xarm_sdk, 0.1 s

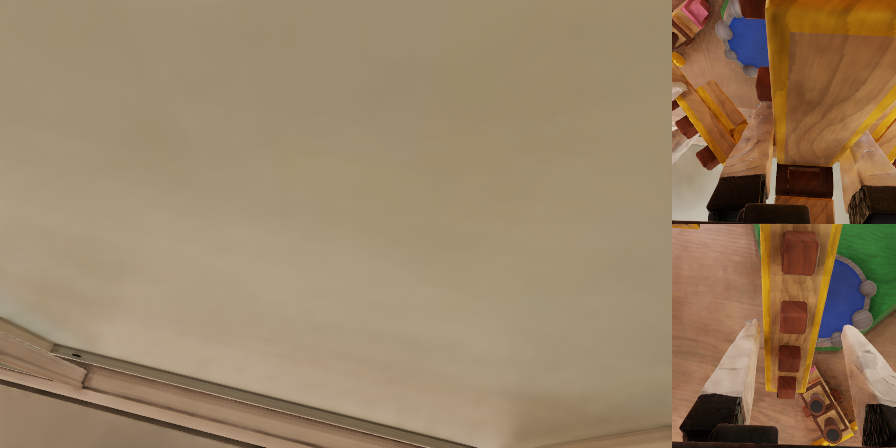R 193 16 176, -18 65 -73, 98 9 -16, 48. L 140 115 210, 21 0 -98, -7 100 -1, 31. Camera 521 97 952, -45 -9 -89, -19 98 0
right.set_servo_cartesian([193.1, 15.8, 176.0, -167.9, -41.3, 87.3])
right.set_gripper_position(402)
left.set_servo_cartesian([139.7, 115.3, 209.9, -179.3, 12.1, -175.9])
left.set_gripper_position(264)

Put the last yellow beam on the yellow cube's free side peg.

right.set_servo_cartesian([199.3, -20.6, 183.8, -169.8, -38.7, 89.5])
right.set_gripper_position(405)
left.set_servo_cartesian([141.9, 117.1, 209.0, -179.7, 12.5, -175.4])
left.set_gripper_position(0)
